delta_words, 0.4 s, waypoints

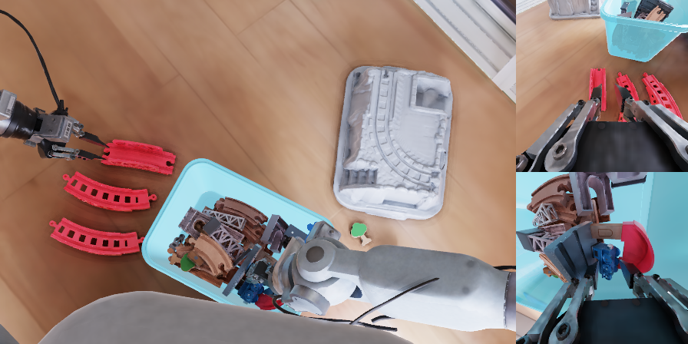R -1 1139 73, -33 94 -2, 81 28 -52, 40. L -299 1084 321, 71 70 -12, -18 1 -98, 23. Camera 1203, 0 97 25, 100 0 0

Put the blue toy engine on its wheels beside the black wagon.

R up 30 near 5 tipnear 1 close 40 L tipaway 0 open 1
